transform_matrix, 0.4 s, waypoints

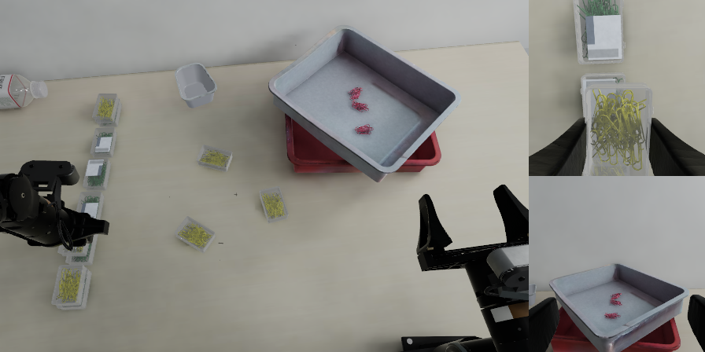R 189 -295 259, 100 3 3, 3 -100 0, 100. L 276 292 75, 16 -2 -99, -13 -99 0, 42. Camera -3 -4 721, 49 -6 -87, -11 -99 1
right matrix: -0.032 0.027 0.999 0.189 -0.005 -1.000 0.027 -0.295 0.999 -0.004 0.032 0.259; gripper: 0.100
left matrix: 0.979 -0.126 0.161 0.276 -0.125 -0.992 -0.017 0.292 0.162 -0.003 -0.987 0.075; gripper: 0.042

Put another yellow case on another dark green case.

right matrix: -0.033 0.027 0.999 0.189 -0.004 -1.000 0.027 -0.295 0.999 -0.003 0.033 0.259
left matrix: 0.982 -0.107 0.154 0.276 -0.105 -0.994 -0.023 0.305 0.156 0.006 -0.988 0.051; gripper: 0.000
